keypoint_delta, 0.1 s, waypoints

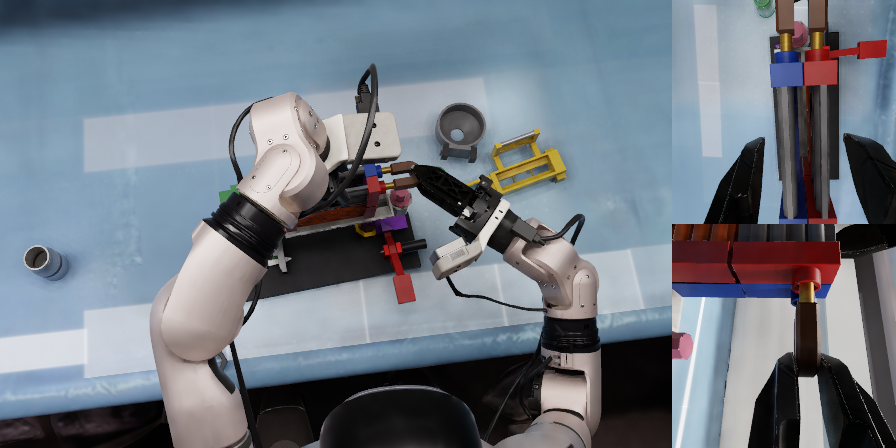R 99 734 272, -82 0 58, 1 -100 1, 12. L -2 706 256, 24 97 5, 19 1 -98, 47. Camera 952, 0 96 28, 100 0 0

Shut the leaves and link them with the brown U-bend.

R498502500499486499499509499 L500500500502500495500500504
